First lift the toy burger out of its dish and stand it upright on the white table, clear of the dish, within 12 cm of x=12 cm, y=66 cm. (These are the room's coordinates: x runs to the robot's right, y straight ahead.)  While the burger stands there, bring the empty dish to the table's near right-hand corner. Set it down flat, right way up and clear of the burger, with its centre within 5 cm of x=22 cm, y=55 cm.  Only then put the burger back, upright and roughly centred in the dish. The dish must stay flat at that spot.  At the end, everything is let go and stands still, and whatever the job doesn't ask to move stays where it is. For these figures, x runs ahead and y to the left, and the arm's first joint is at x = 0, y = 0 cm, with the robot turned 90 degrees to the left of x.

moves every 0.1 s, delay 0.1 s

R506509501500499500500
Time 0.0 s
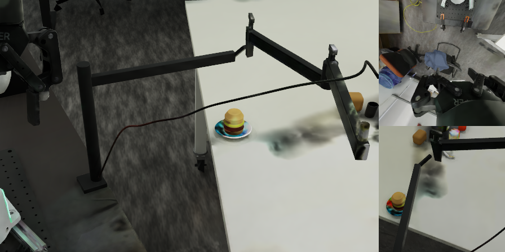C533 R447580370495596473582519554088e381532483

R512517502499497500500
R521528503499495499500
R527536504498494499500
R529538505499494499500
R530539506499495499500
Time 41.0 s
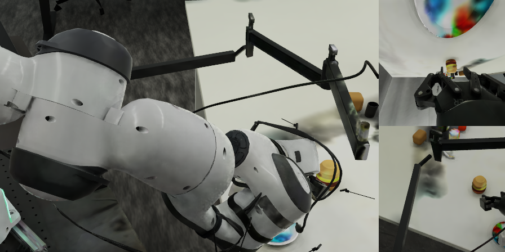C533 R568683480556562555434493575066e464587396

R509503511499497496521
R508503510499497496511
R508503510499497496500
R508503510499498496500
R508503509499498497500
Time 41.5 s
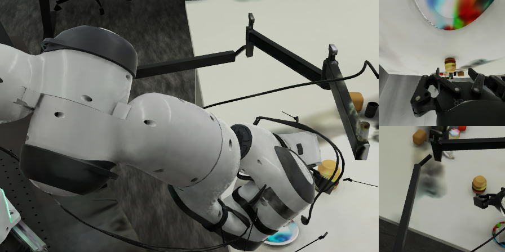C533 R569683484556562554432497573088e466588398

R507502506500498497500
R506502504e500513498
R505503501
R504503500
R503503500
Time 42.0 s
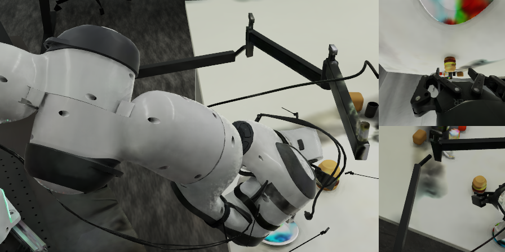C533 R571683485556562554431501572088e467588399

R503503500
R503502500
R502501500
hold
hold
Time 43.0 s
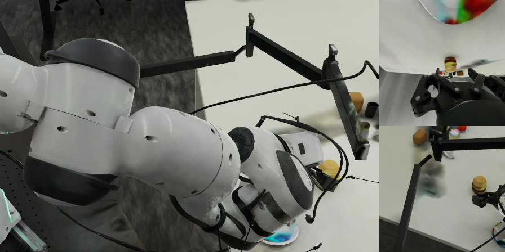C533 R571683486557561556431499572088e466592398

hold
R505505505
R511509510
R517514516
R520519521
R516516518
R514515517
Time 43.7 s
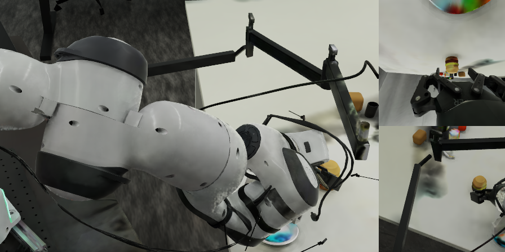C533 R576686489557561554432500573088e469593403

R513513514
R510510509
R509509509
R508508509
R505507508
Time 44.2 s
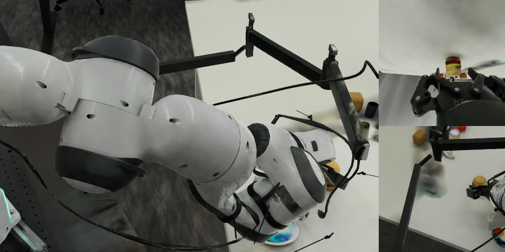C533 R580689493558562553432501573088e473596410

R505507508
R504507508
R503507506
R502507506
R502507506
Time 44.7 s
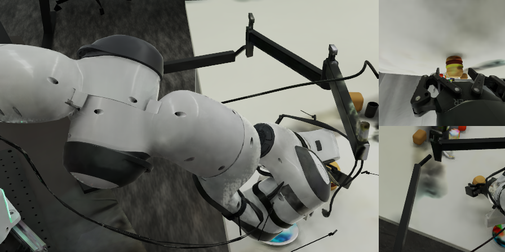C533 R583690495558562553432501573088e474598414

R502507505
R502506505
R501506505
R501505505
R499505504
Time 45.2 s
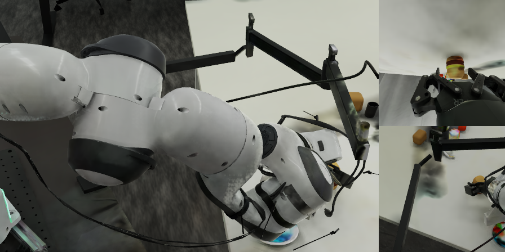C533 R584691497558562553431501573088e475599416

R499505503
R498505502
R497505502
R497505502
R498504502
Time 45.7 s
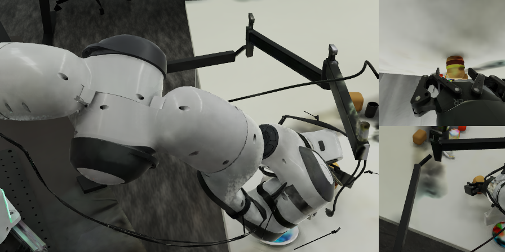C533 R584691497558561554431501572088e476599418

R499503501501500501460
R500501501501501501460
R500499501501501501460
R500499500501501501460
R500499499500500500460
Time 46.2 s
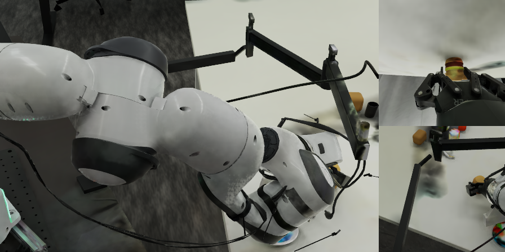C533 R584692498557561555431500572060e476600419

R500500499500500500460
R499500499500500500460
R499500499500500500460
R499500499500500500460
hold
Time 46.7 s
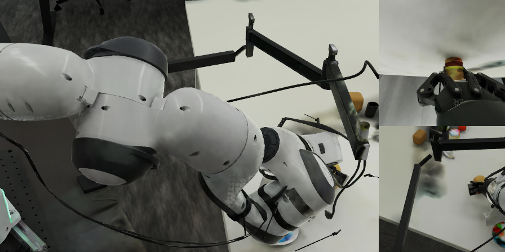C533 R584692498557561555431499572050e476600419

hold
hold
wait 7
R498500502
R498500502
R499490501
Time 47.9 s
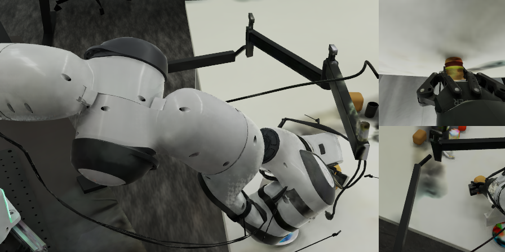C533 R584692497557561555431499572050e476600418

R499480501
R491474490
R482471478
R480476474
R474485465497500501490
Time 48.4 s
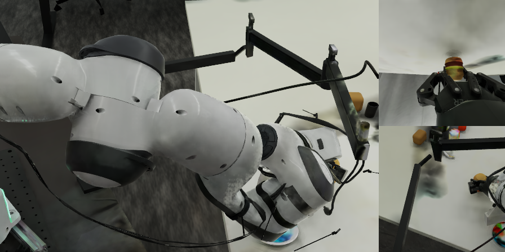C533 R582687496557559557430498572050e474598413

R469492463496500501490
R470496468496500501490
R468496467496500501490
R467496466496500500490
R470496469495500499490e475485464
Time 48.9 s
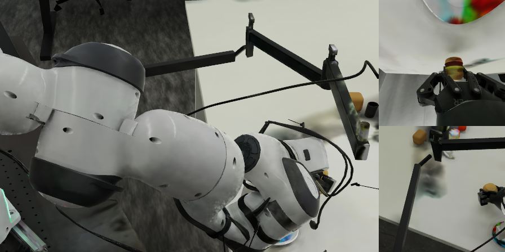C533 R572684484556559558430496572050e466594398

R470495467495499499490
R469495465495499499490
R472496468495499499490e474484471
R471496466495499499490
R469496465495499499490
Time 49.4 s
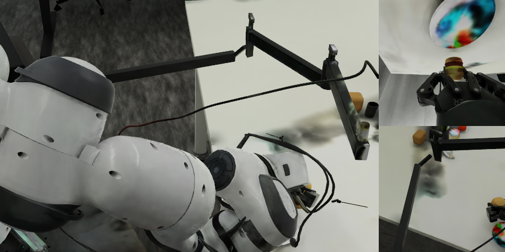C533 R561684473556559558430496572050e457592386

R476497473495499500490
R478496475495499500490
R480496477495499499490
R485496483495498499490
R487499484495498499490
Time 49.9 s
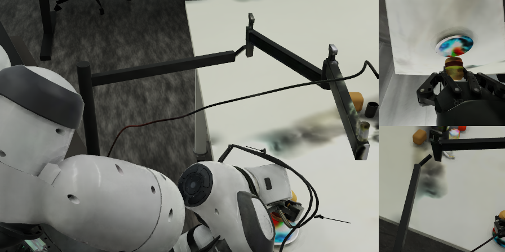C533 R552684463556559558431496572050e448591378

R488503485496498499490
R491503488496498499490
R493507491496499499490
R495510493497499500490
R497510495497499500490
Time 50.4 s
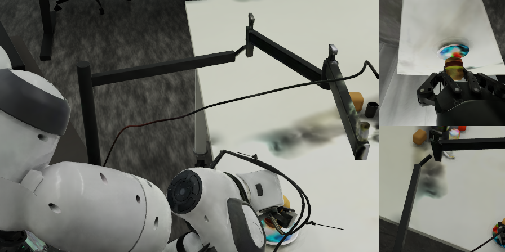C533 R548685460556560557430497572050e445591375

R499512496497499500490
R500513497497499499490
R501512497497499499490
R502512496497499499490
R503512496
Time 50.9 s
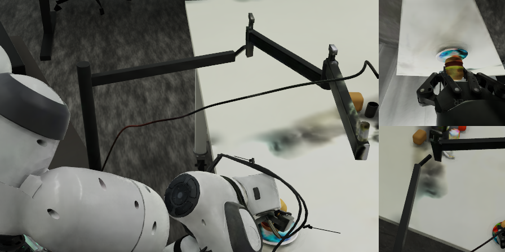C533 R547687460556560557430497571050e444592375

R504512495497499499490
R504512494497499499490
R505511495
R505510495
R505509496e501507500
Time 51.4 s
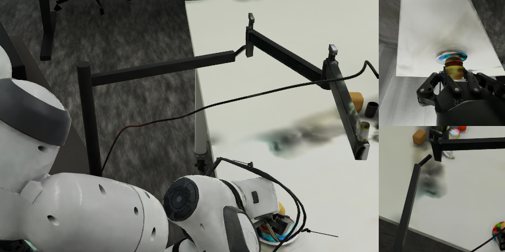C533 R546689460556560557430497571050e444593375

R505508496e501506500
R505507496
R503507496
R503506496
R503504496
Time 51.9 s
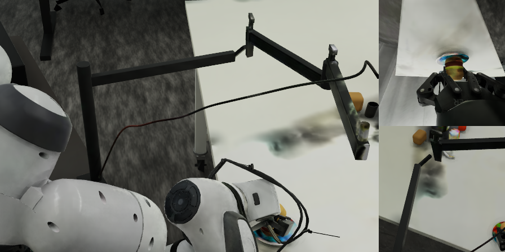C533 R547690460556560557429499571050e444595375

R502503498
R501501499
hold
hold
hold
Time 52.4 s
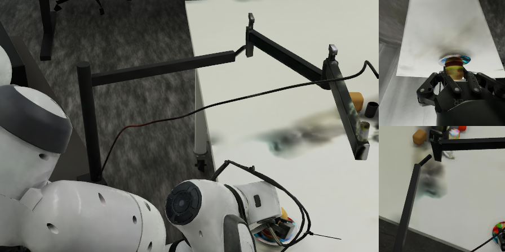C533 R548691458556561556429499571050e444595375

R500500501500500500530
R500500501500500500530
R500500501500500500530
R500500501500500500522
R500500501500500500513
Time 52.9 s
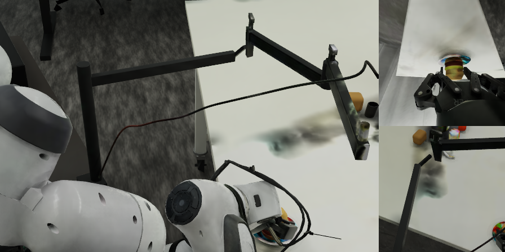C533 R548691459556561556429499571071e444595375

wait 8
R496495495
R492489490
R484479482
R477470475
R471462470500500500507
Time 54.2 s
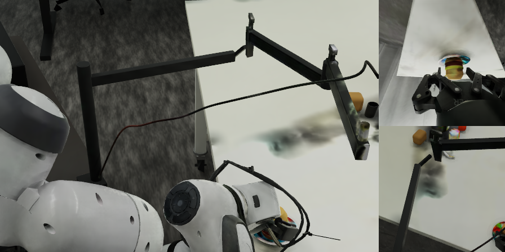C533 R547690457556561556430499571079e443593374

R467459468499500500507
R469462472499499501508
R471467477
R479476486
R485484494
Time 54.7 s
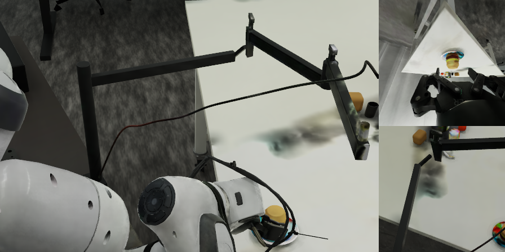C533 R539680447557560556430500571088e434583370

R490489499
R492491501
R494492500
R495492499
R496492498
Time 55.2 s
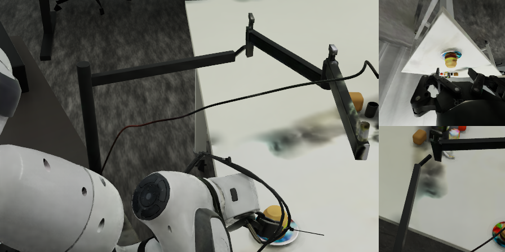C533 R536678447556561556429500571088e432579371

R497494498
R498496498
R499498499
hold
hold
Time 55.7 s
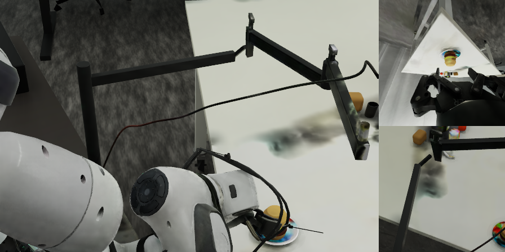C533 R535676446555562556429499571088e432577371

hold
hold
hold
hold
hold
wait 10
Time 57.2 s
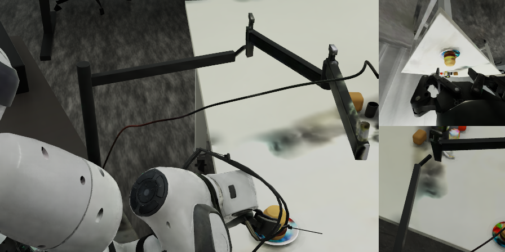C533 R535676447555561556430499571088e432577371

hold
hold
hold
hold
hold
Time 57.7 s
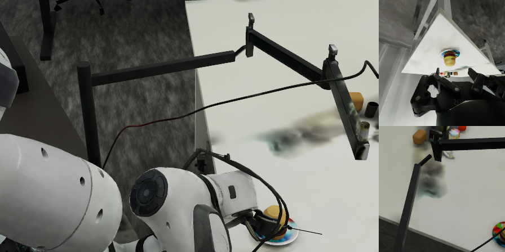C533 R535676447555561556430498571088e432577371

done
